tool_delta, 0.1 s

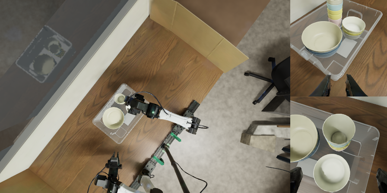R -95 1172 45, -58 78 21, 33 0 94, 90. L -195 1184 -297, 6 49 87, 100 -1 -7, 20. Camera 1443, 0 100 7, 100 0 0

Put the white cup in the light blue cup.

R497501491501501500499 L500500500500500500501
